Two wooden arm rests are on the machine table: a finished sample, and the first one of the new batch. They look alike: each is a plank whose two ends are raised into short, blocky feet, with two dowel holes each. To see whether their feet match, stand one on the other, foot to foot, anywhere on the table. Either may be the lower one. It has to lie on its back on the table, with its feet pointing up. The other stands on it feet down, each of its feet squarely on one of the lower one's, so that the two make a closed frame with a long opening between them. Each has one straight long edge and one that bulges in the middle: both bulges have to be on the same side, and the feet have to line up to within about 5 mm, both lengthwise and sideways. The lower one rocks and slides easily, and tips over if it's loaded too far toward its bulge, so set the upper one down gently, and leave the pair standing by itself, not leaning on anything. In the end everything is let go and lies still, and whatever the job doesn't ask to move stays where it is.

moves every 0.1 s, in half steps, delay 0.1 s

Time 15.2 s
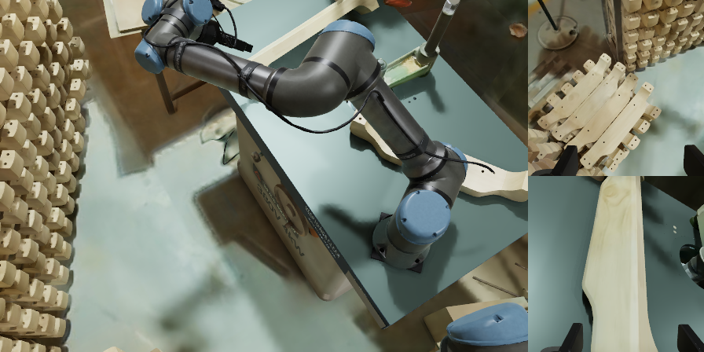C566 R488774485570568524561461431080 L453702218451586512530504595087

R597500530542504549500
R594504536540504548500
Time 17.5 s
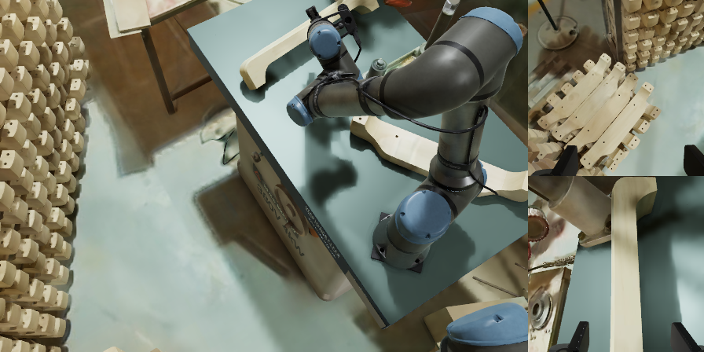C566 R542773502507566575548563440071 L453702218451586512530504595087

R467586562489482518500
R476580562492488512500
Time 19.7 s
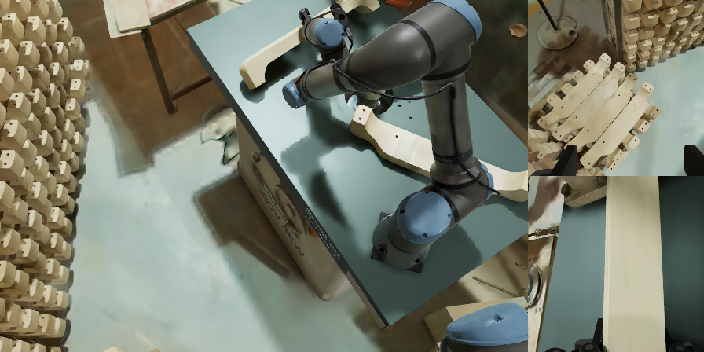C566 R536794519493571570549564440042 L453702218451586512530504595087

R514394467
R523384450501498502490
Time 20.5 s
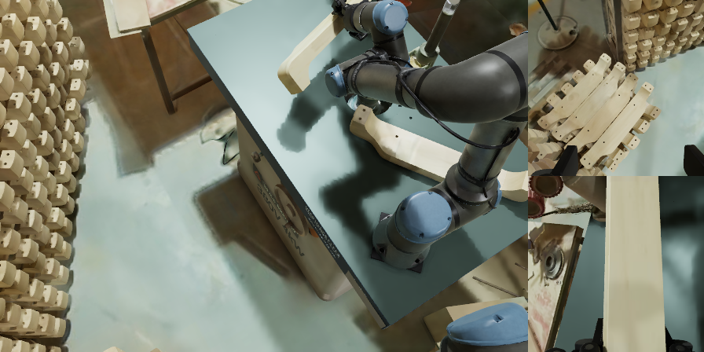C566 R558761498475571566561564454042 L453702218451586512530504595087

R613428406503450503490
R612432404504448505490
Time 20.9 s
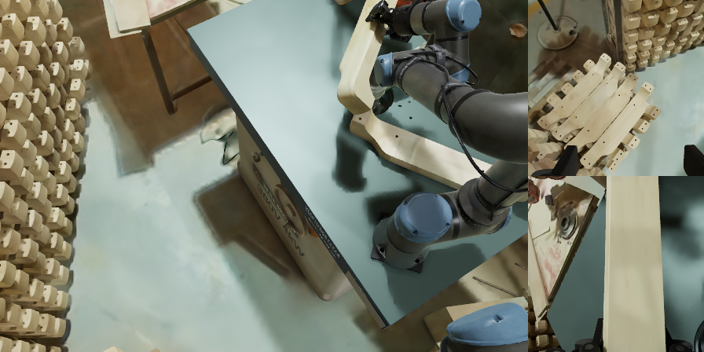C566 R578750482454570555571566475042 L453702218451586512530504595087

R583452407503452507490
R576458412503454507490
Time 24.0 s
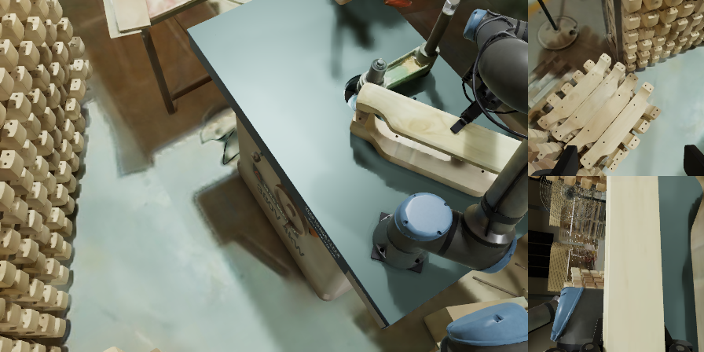C566 R623767404427529438512595530042 L453702218451586512530504595087

R503516492461500520490
R502514495474500514490
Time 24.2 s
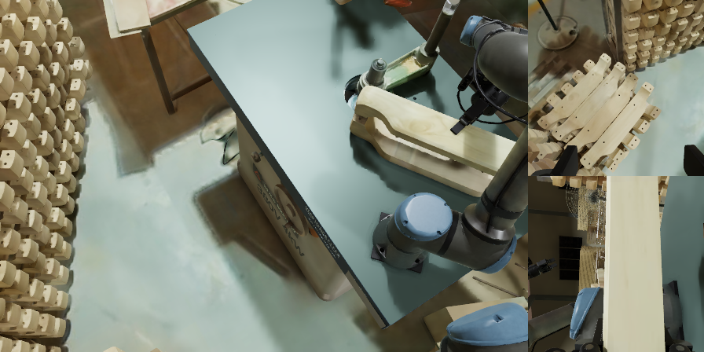C566 R623768403426511434504599512042 L453702218451586512530504595087

R501512497483500510490
R501506497491500504490
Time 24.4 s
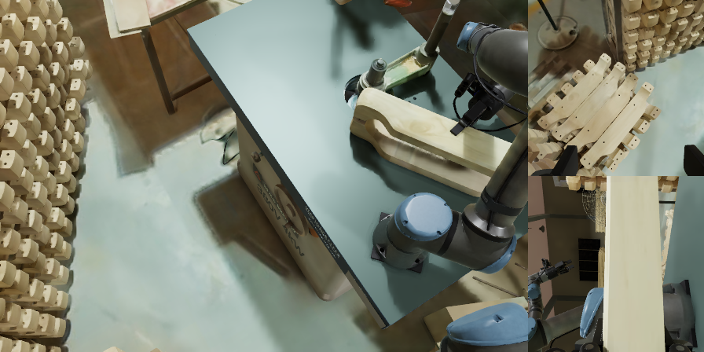C566 R623770403425502434499600504042 L453702218451586512530504595087

hold
hold
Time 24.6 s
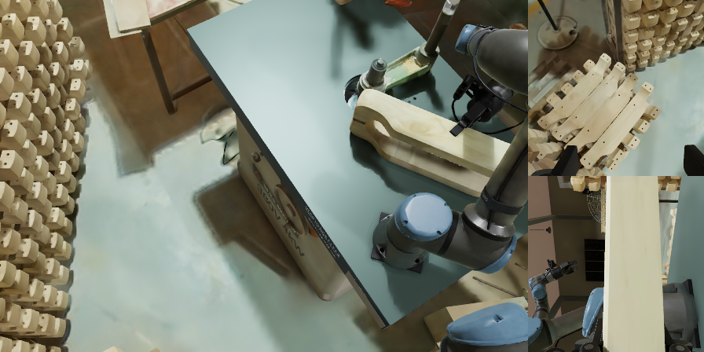C566 R623770403425500434498600502042 L453702218451586512530504595087

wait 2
R498500501
R497502499497500499490
R496502500
R497504499
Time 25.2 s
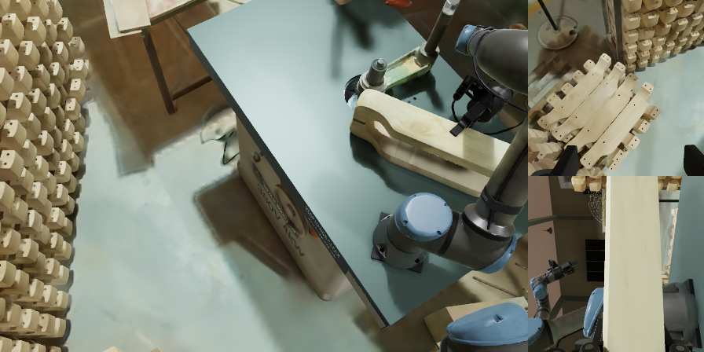C566 R623770402425499434498600501042 L453702218451586512530504595087

R498504501
R498506501
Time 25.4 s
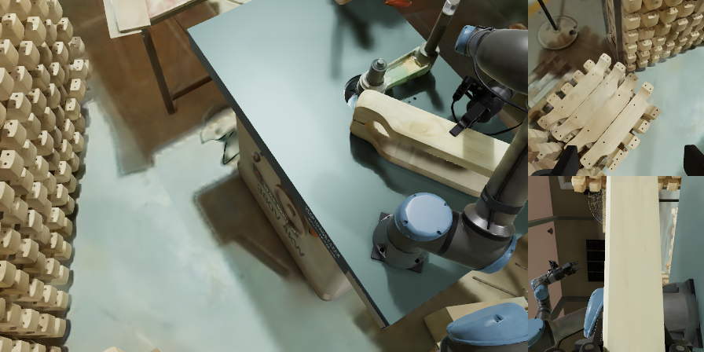C566 R623770402425499434498600500042 L453702218451586512530504595087

R498506501
R500506500
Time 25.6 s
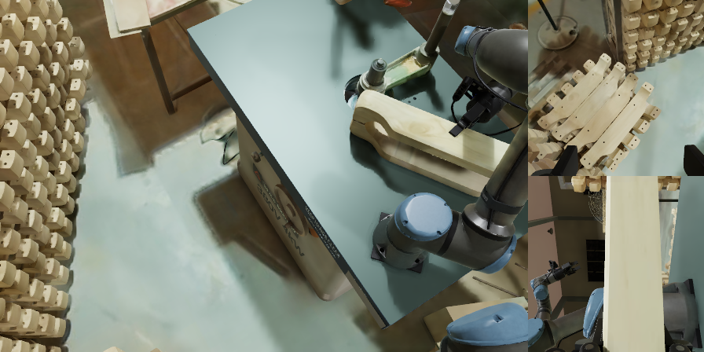C566 R623771402425499434498600500042 L453702218451586512530504595087

R500504500
hold
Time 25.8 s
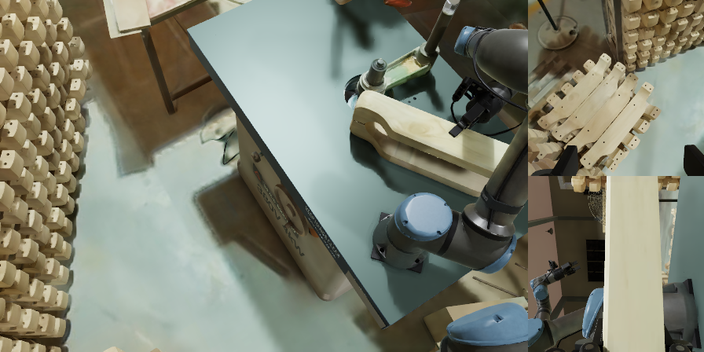C566 R623771402425499434498600500042 L453702218451586512530504595087

R500504500
R500504500
R500504500
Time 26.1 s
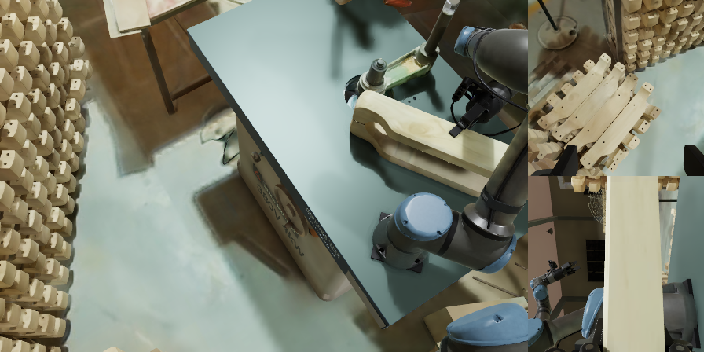C566 R623771402425499434498600500042 L453702218451586512530504595087

R500504500
R500506500
R500500500
hold
R500498500
R501496502
R501496502
R501496502
R501496502
R501496502
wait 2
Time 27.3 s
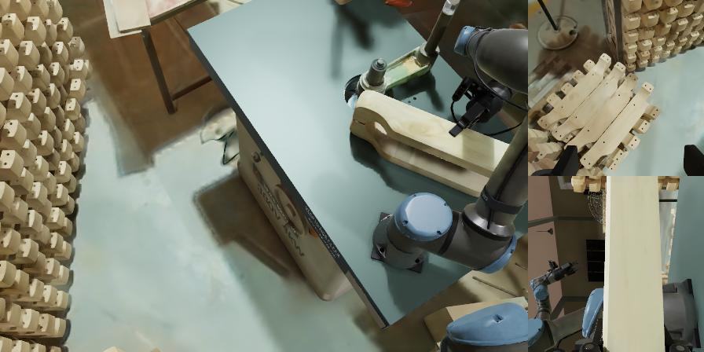C566 R623771403425499434498600500042 L453702218451586512530504595087

hold
R500498500500500500535
R500498500500500500535
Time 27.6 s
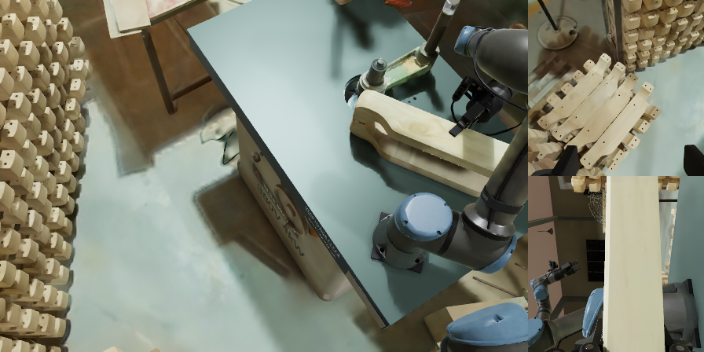C566 R623771403425499434498600500042 L453702218451586512530504595087

R500498500500500500535
R500502500500500500526
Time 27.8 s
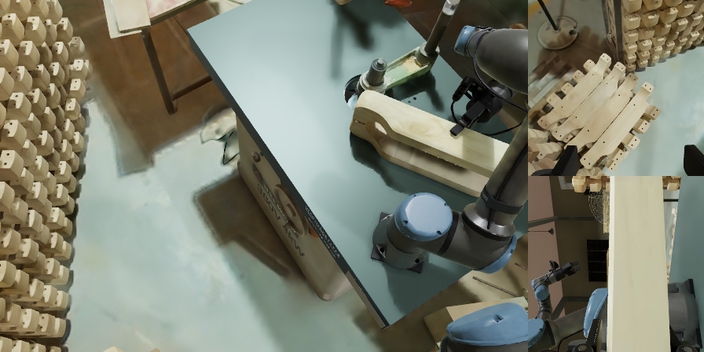C566 R623771403425498434498600500056 L453702218451586512530504595087

R500504500500500500514
hold
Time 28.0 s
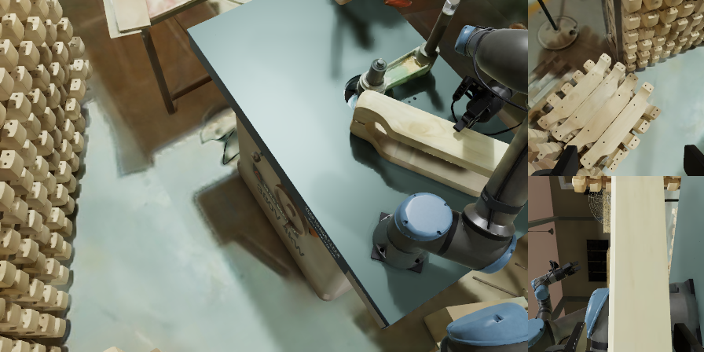C566 R623771403425499434498600500075 L453702218451586512530504595087

hold
hold
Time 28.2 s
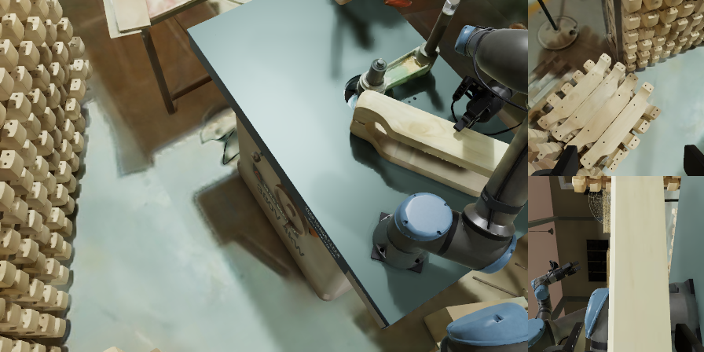C566 R623771403425499434498600500076 L453702218451586512530504595087

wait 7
R506498508
R510498517
R523498536
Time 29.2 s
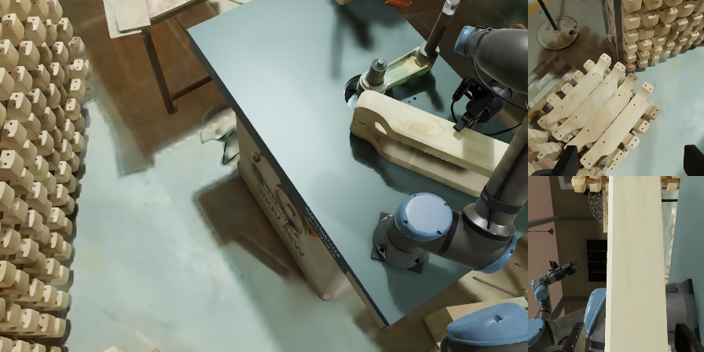C566 R623771403425499434498600500076 L453702218451586512530504595087

R531498548
R537496556504500498500
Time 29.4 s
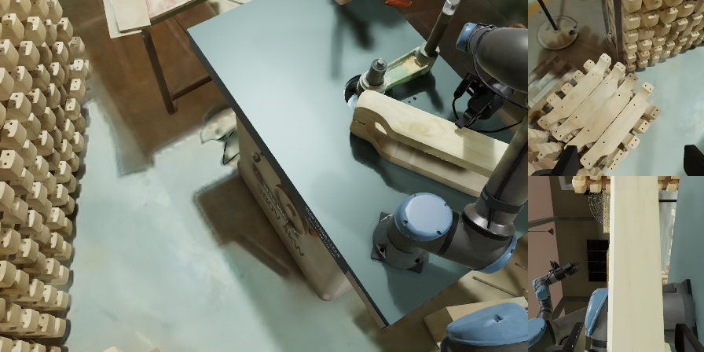C566 R625771406425499434498600500076 L453702218451586512530504595087

R535492552505500497500
R528478542515500493500
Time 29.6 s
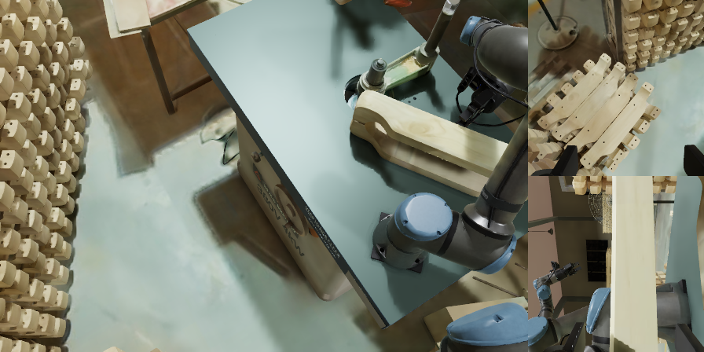C566 R629771411425500434499600501076 L453702218451586512530504595087

R521464532521500488500
R512444521530500484500
